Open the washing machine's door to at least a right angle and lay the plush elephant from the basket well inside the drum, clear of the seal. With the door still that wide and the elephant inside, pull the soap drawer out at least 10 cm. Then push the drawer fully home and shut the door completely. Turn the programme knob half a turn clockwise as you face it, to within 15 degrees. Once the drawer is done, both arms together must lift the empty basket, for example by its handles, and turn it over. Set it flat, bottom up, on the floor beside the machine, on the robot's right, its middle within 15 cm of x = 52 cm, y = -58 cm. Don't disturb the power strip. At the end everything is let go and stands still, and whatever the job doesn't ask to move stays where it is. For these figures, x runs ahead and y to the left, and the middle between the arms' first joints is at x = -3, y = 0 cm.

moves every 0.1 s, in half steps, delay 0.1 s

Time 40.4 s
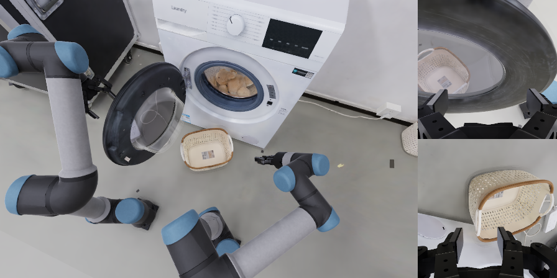C566 R560725325451581533413457476038 L408652346557572461446498416085

R540560474479508523500 L518488497501506496500
R528540482486506516500 L508496500
R512518492494502508500
R508508498
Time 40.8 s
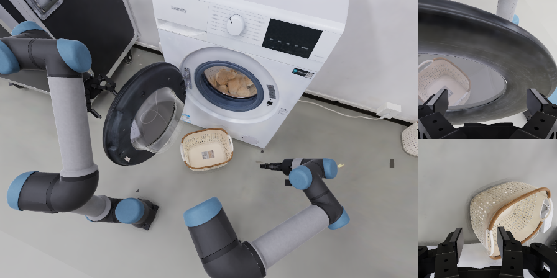C566 R567736320442577526419443486038 L411649345558571459442500418085

hold
hold
L508500498
L513500494
L530500481
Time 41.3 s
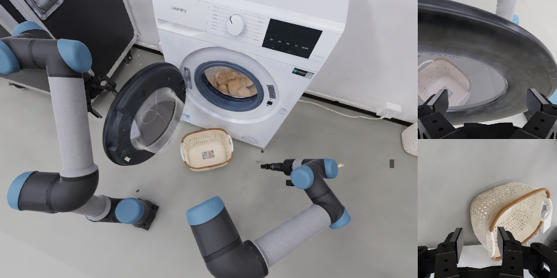C566 R567737320441577525419442487038 L412649345558571459442500418085

L540500474
L554498464
L558498463500496500500
L562498462499492498500
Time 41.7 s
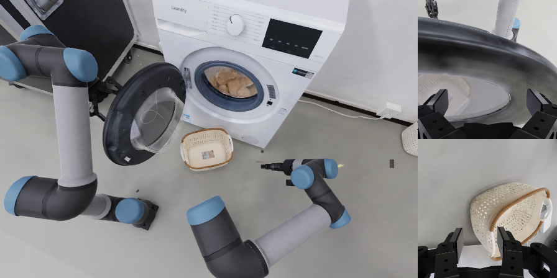C566 R567737320441577525420442487038 L419649341558571459442500418085

L560500464499486498500
L567498464499480496500
L573498465499476496500
L588498465498472494500
